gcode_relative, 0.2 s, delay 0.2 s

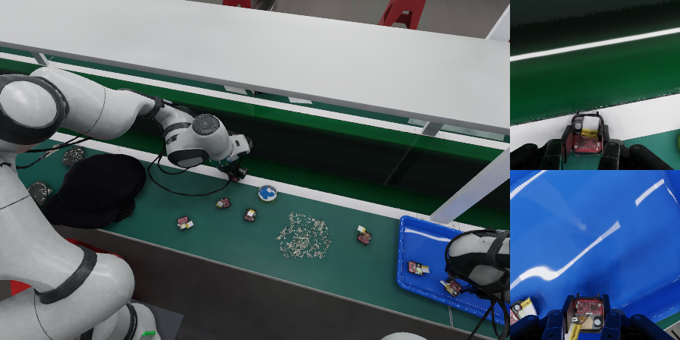R 350 -544 42, 1 -1 -100, -56 -83 1, 35. L 557 185 17, 24 -9 -97, -20 -98 5, 36. Camera 13 -42 869, 56 15 -81, 26 -97 0

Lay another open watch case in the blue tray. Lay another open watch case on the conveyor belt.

T1 G91 G1 X1.3 Y-0.6 Z-4.0 A0.2 B0.2 C-0.1 S0.1
T2 G91 G1 X6.6 Y0.1 Z-7.3 A0.1 B-0.2 C-0.3 S0.3
